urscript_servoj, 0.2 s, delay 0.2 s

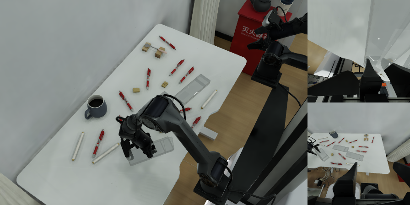R joints 3 1 -26 1 70 1, 93 -297 354, 75 7 -66, 7 -100 -3, 100. L joints 1 130 -64 -23 47 -33, 283 241 64, -30 -30 -90, 77 -63 -5, 36. Camera -26 742 1232, 30 -50 -82, -86 -51 0
servoj([0.0482, 0.0136, -0.4503, 0.0211, 1.2175, 0.0127]) # right
rq_move(0) # right
servoj([0.0226, 2.2748, -1.1087, -0.4024, 0.8118, -0.5751]) # left
rq_move(163) # left

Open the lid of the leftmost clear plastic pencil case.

servoj([-0.0083, 2.2988, -1.1730, -0.3156, 0.8722, -0.7078]) # left
rq_move(192) # left
